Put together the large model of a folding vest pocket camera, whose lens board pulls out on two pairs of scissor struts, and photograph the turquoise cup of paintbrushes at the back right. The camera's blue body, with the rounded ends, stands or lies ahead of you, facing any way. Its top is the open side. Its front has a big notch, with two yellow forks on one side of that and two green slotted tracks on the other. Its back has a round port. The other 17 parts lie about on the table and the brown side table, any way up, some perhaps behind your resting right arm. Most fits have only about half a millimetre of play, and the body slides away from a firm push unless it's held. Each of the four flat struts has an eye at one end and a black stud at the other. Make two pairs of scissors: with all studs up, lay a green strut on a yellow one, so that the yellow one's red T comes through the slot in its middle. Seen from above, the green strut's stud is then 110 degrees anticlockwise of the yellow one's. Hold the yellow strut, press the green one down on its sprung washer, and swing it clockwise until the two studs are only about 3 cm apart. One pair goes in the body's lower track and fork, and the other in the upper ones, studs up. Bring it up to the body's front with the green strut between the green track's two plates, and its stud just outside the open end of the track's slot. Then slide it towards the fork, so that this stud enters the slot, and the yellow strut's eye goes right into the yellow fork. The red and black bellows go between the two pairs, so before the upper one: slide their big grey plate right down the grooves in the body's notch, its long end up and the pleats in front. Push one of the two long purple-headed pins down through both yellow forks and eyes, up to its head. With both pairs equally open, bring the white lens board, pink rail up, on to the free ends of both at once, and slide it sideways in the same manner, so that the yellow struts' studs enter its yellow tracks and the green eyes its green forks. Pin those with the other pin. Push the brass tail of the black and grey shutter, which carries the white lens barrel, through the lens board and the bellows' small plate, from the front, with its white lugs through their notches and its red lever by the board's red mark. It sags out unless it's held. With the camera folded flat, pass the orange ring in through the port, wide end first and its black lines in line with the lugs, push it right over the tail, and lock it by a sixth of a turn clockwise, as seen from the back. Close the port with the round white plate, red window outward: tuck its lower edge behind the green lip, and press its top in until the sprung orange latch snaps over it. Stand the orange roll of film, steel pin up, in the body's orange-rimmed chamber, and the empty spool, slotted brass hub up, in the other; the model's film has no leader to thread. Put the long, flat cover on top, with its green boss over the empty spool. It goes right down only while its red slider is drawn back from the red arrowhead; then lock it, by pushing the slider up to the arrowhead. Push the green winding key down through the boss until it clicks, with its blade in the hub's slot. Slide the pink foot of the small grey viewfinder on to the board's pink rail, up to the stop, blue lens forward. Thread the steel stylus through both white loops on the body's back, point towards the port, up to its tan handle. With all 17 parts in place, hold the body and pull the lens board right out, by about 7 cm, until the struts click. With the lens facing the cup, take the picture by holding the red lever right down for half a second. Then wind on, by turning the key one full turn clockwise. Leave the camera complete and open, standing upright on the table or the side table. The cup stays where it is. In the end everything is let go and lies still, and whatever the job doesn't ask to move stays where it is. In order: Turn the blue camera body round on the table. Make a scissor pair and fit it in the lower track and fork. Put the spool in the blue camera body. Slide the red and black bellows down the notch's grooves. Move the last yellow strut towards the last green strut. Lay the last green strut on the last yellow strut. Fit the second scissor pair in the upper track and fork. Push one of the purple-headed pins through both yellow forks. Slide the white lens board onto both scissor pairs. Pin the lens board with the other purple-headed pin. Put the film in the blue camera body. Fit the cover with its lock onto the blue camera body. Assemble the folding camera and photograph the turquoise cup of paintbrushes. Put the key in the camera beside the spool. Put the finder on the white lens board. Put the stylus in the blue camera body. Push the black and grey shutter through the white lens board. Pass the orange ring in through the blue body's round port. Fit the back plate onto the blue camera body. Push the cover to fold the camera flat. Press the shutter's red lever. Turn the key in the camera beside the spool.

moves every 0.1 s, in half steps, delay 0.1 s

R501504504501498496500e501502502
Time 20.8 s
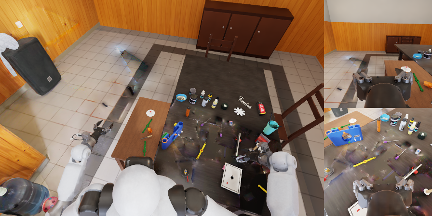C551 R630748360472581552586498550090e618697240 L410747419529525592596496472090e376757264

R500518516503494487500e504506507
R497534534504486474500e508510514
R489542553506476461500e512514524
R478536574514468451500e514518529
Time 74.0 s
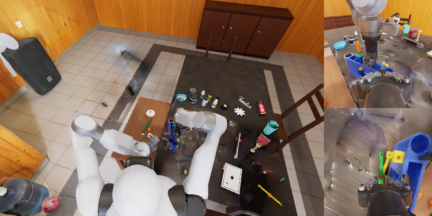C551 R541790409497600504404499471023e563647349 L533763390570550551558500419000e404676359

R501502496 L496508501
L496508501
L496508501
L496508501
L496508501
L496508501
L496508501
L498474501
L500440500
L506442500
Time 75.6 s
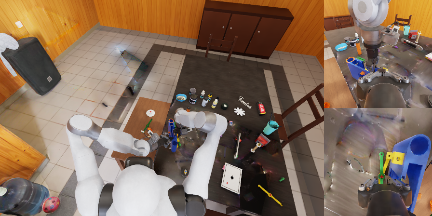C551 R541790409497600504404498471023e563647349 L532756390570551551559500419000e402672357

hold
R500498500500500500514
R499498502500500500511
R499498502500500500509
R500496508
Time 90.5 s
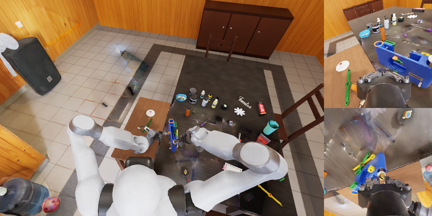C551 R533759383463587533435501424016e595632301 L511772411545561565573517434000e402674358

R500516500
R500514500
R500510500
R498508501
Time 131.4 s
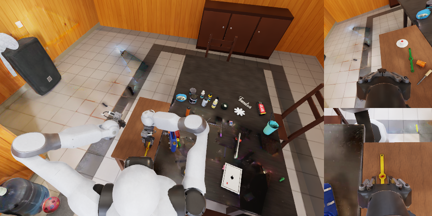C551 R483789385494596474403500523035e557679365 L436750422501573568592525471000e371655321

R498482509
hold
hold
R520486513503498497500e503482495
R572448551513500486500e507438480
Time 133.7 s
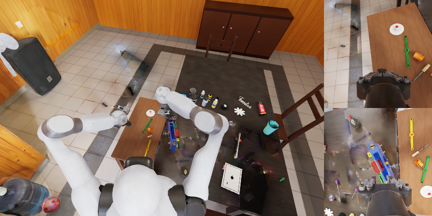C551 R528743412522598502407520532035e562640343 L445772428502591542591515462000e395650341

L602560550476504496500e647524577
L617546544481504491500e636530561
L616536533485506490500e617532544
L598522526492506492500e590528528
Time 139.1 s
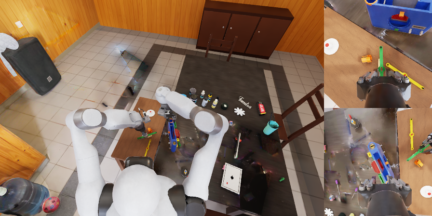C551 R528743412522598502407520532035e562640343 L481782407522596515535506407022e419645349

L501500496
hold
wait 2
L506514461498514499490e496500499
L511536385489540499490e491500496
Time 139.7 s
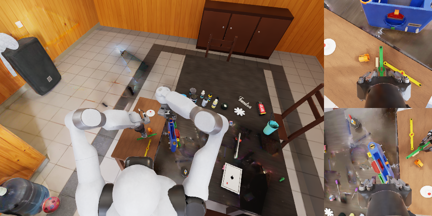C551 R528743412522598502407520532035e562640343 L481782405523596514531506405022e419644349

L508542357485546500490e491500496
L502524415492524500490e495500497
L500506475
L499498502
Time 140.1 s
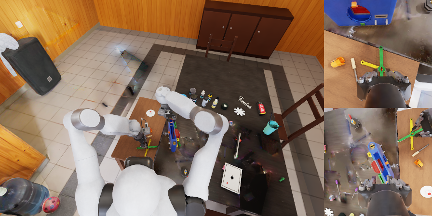C551 R528743412522598502407520532035e562640343 L483788385525597502510500401022e418644348

hold
hold
R491514496495502505500e504510507
R460552484485512521500e507536527
R426598470470524537500e512570553
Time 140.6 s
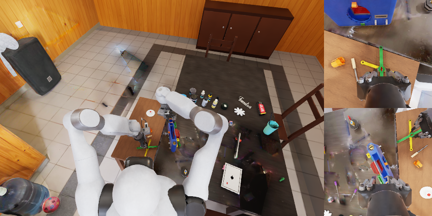C551 R525745411518598499407517533035e562643345 L482788385525597503510500400022e418644348

R399628461459536548500e514604569
R383636456452544554500e515630573
R380628461450550555500e517644564
R389614471451554550500e515646550
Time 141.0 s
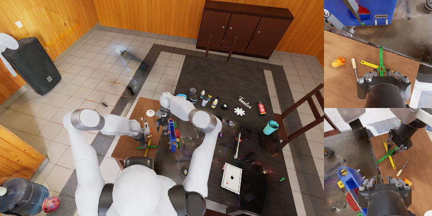C551 R503769402479593470416499554035e564663357 L482788386525597503510500400022e418644348

R411596484455550541500e513634534
R439572495464540530500e509610520
R466544503480526518500e508568508
R489518507494512508500e506526500
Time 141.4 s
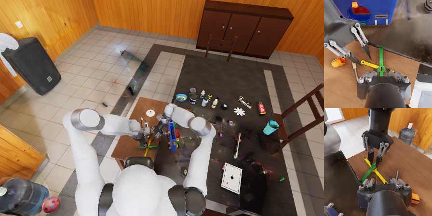C551 R486786398445572457438499578035e566686364 L482788386525597503510500400022e418644348

R500502506
R501498504
R503500503
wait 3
R500504500500500500466
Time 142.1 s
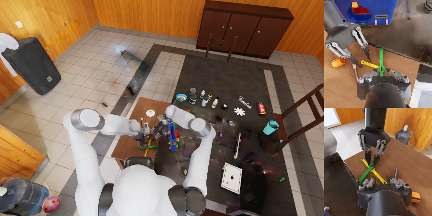C551 R485787399442570458440498580035e567689364 L482788386525597503510500400022e418644348

R500508500500500500466
R500510500500500500477
R499512498
R499512498
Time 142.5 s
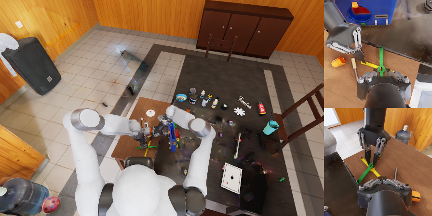C551 R485788399442570459441498580000e567690364 L482788386525597503510500400022e418644348

R499512498
R499510498
R498512499
R498512499
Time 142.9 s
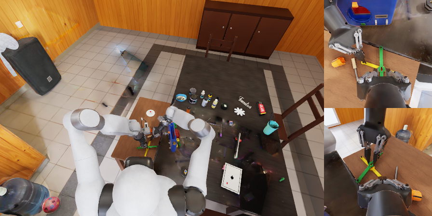C551 R485790399442570459441498580000e567691364 L482788386525597503510500400022e418644348

R499512498
R499510498
R499510498
R499506498
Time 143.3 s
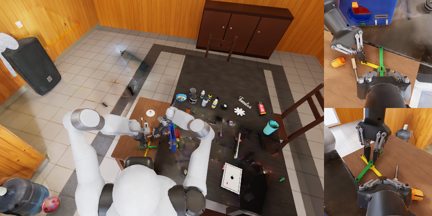C551 R485792399442570459441498580000e566692364 L482788386525597503510500400022e418644348

hold
hold
hold
hold
R499504498
R499504498
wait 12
L499506498
L501512498
L501512498e480520509
L499508496e475520509
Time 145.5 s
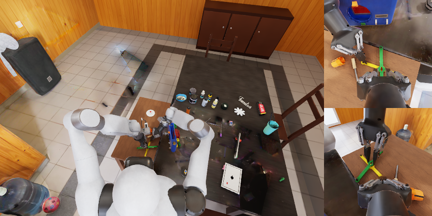C551 R485792399442570459440498580000e566692364 L482789386525597503510500400022e417645349

L504502499
L504502499
L503502497
hold
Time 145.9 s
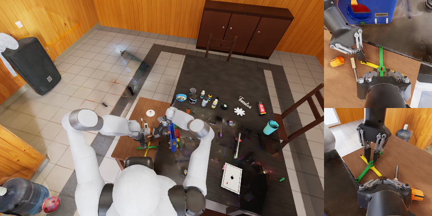C551 R485792399442570459440498580000e566692364 L482789386525597503510500401022e414647350

Le488510503
L501508498e489514507
L501514498
L500516500
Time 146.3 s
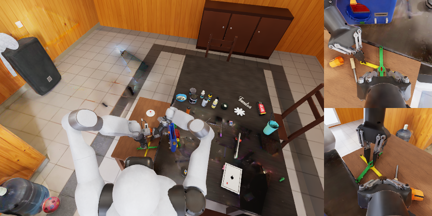C551 R485792399442570459440498580000e566692364 L482790385525597503510500401022e413649350

L500514500
L500510500
L500504500
hold
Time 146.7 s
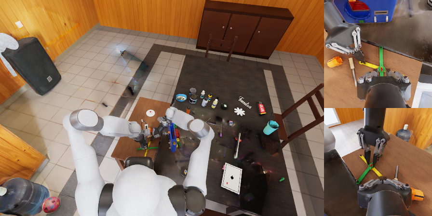C551 R485792399442570459440498580000e566692364 L483792385525597503510500401022e414650351

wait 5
L500502500498516501490
L500502500498532501490
L499502502500536500490
L499502502500538500490e496514507
L499502502500538500490e492518510
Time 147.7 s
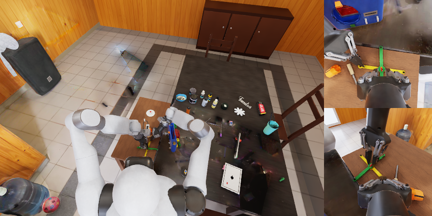C551 R485792399442570459440498580000e566692364 L483792385525597497487500401022e416650352

L501502502499536498490
L501502502500536500490
L501500502500536500490
L501500504500538500490e497520511
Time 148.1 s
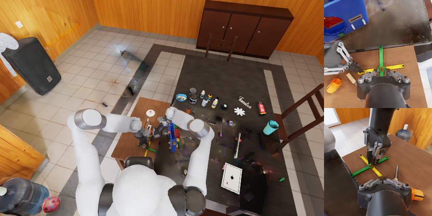C551 R485792399442570459440498580000e566692364 L482792385523597490460500408022e416653354

L499500504500538500490e493524512
L501500504500536500490
L501500504500536500490
L501500504502538499490e501520510
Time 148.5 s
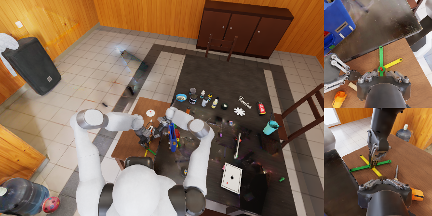C551 R485792399442570459440498580000e566692364 L482792385518597483433499425022e417656356

L502500506502538499490e495524512
L503498503500536500490
L501500504500536500490
L502500506500538500490
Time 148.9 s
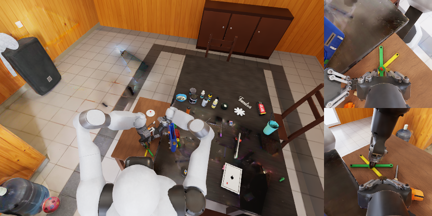C551 R485792399442570459440498580000e566692364 L482792385513597479417499444022e418659358

L503500505500538500490e497528511
L503500505502536499490e491532513
L503500503501536498490
L503498503499536498490
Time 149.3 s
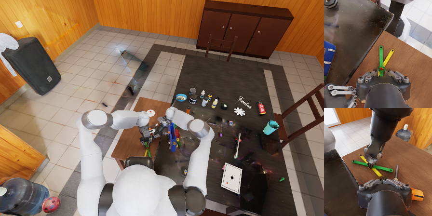C551 R485792399442570459440498580000e566692364 L482792385506597476404500473022e420664360

L503498505500536500490
L503500505502520499490e490528509
L503500505e481524505
L505500505
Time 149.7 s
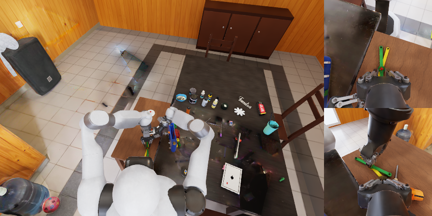C551 R485792399442570459440498580000e566692364 L482792385502597475401499490022e421666361

L503498503
L503498503
L503498505
L503500505
L503500503
L502500501500500500514
L501500502500500500514
L501500502500500500512e486516502
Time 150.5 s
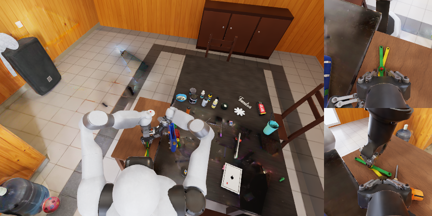C551 R485792399442570459440498580000e566692364 L482792385502597475401499489027e419667361

Le484514502
L500466506
L496432518
L497446521
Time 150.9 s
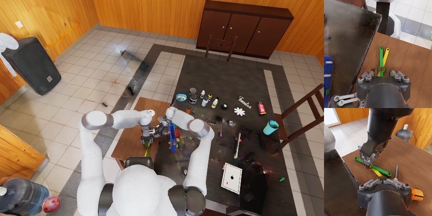C551 R485792399442570459440498580000e566692364 L482789385502597474401499489035e418668361

L499480511e483506498
L496500499e484516502
hold
hold
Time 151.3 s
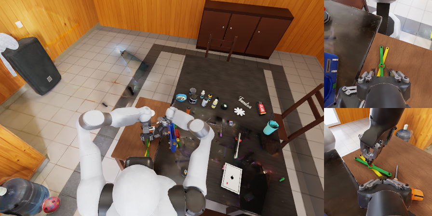C551 R485792399442570459440498580000e566692364 L482784387502597475401500489035e416666360

hold
hold
hold
hold
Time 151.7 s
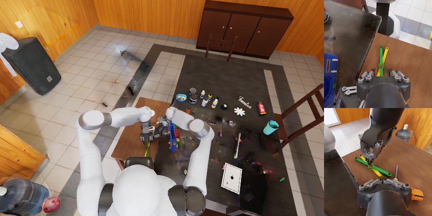C551 R485792399442570459440498580000e566692364 L482784387502597475401499489035e415666360

hold
L490480523503494495500e480498493
L459428581510480485500e429492475
L413368641520464474500e379488447
L374328666527454468500e356492426
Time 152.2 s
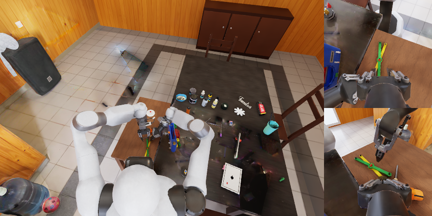C551 R485792399442570459440498580000e566692364 L476775397511597480402507480035e407666357

L361336640525458469500e372500422
L396384585517472479500e416504441
L455448535508488490500e466502474
L499486504
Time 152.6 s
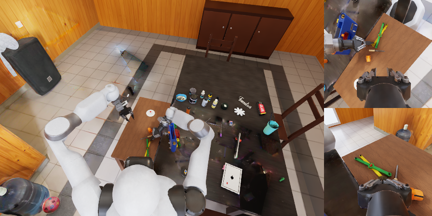C551 R485792399442570459440498580000e566692364 L453749421530595498412526459035e385666345

L504498499
L501500498
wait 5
R510472506500500500532
R520442513500500500532
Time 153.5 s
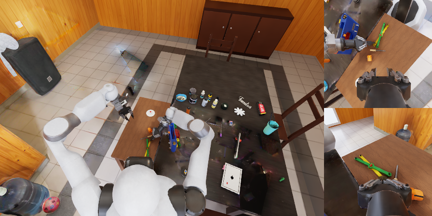C551 R485792399442570458440498580003e566691364 L453748421531595499413528460035e384666344

R525418524500502500526
R523418525501502502508
R512450515
R504480509
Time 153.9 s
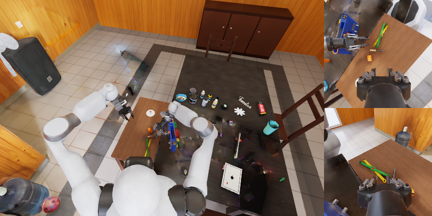C551 R490779402442570458440498580032e569686363 L453748421531595499413528460035e384666344

R498496501
R498496499
R498496499
R498496499
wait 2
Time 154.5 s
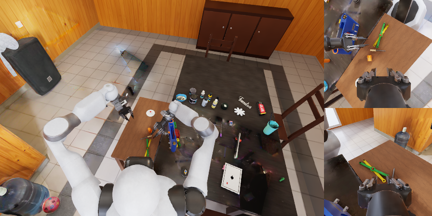C551 R490778403442570459441498580032e569685363 L453748421531595499413528460035e384666344

hold
R497502497503496497500e496498501
R492508484509484494500e486492504
R483514467516466492500e473486507
R476518455522450488500e461480508
R472520449527442485500e455474508
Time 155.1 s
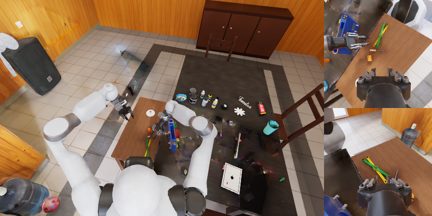C551 R489780399453577456428495569032e566683363 L453748421531595499413528460035e384666344

R473516451531434486500e450470507
R476512455531428486500e450468505
R478510462529430486500e449470503
R478506471528434488500e452472500
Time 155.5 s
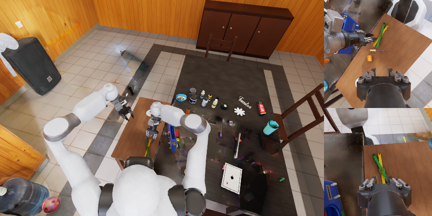C551 R485784391483590461404494527032e557678364 L453748421531595499413528460035e384666344

R482502480524442489500e460474498
R486498485517456493500e468480498
R489498489509472496500e481488499
R497498495503488497500e494496500
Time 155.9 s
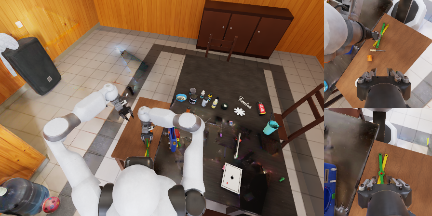C551 R483785387502596472400499491032e549673364 L453748421531595499413528460035e384666344

hold
hold
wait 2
R502508499
R501512498
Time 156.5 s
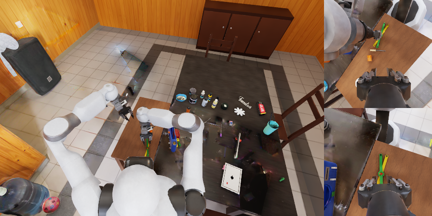C551 R482785387503596473401500488032e548673365 L453748421531595499413528460035e384666344

R500514494
R501514496e512524505
R501510496e514524505
R499508496
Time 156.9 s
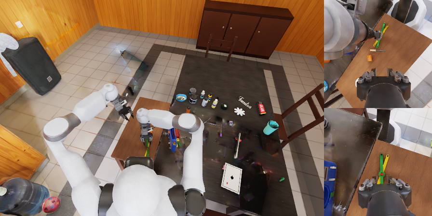C551 R483787386504596473401500487032e549675365 L453748421531595499413528460035e384666344

R499506498
R499510498
R499510496
R501510496
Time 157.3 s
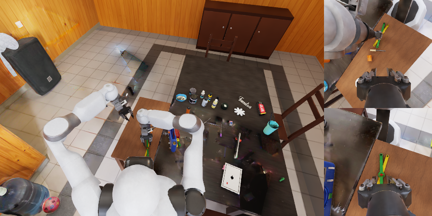C551 R482788386503596473401500487032e550678366 L453748421531595499413528460035e384666344

R501510496e507516502
R501512498e507518504
R499512496
R501510498
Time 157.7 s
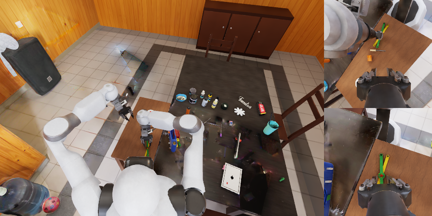C551 R483790385504596473401500487032e551680366 L453748421531595499413528460035e384666344

R499510498
R501508498
R501506498
hold
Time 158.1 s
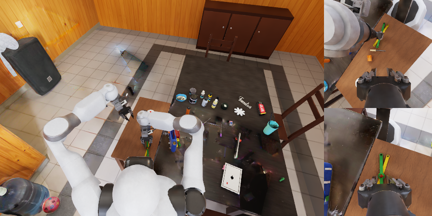C551 R482791385503596473401500487032e551681366 L453748421531595499413528460035e384666344

hold
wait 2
R500500500500500500469
R500500500500500500469
R500500500500500500479
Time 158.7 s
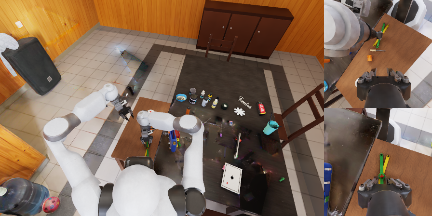C551 R483792385503596473401500488023e551680366 L453748421531595499413528460035e384666344

R500500500500500500479
R500500500500500500479
hold
R500458500
R500416500
R496388507
R497390505
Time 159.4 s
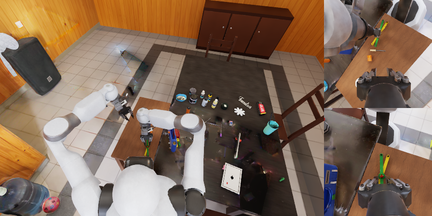C551 R483782384504596473401500488023e552675365 L453748421531595499413528460035e384666344

R497434503
R497476503e498478492
hold
hold
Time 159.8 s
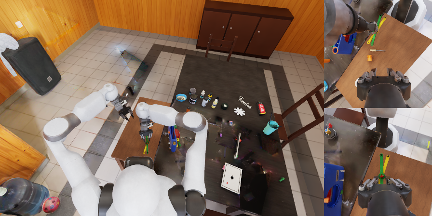C551 R483771385503596473401500488023e553668362 L453748421531595499413528460035e384666344

hold
hold
R497498497498500501490e499496498
R494496491497506503490e501494498
R488496487495516505490e505488495
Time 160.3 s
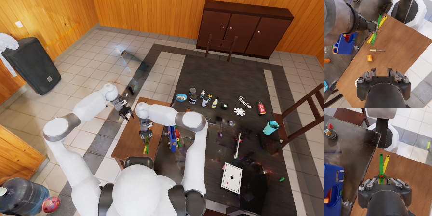C551 R482770384503596472401499488023e552667362 L453748421531595499413528460035e384666344

R482492478492526508490e508480492
R477490475488534509490e510476489
R472484479487540512490e511472487
R467482486487546512490e512468482
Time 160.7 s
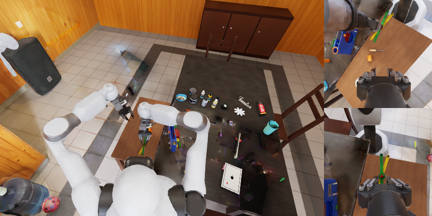C551 R476768379490593466401492509023e554663360 L453748421531595499413528460035e384666344

R468478496487554512490e513462480
R468474511487562514490e517460477
R475472531489568511490e518458473
R482472550490572511490e515458471
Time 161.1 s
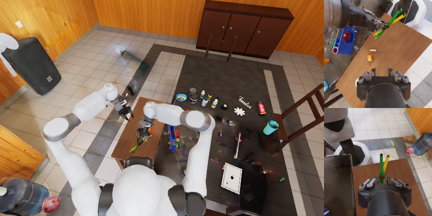C551 R467762381462587467418485555023e557655355 L453748421531595499413528460035e384666344

R495474567492576508490e517456469
R516476585491580506490e518458466
R536480596493582504490e517458464
R561482604494584500490e517458462
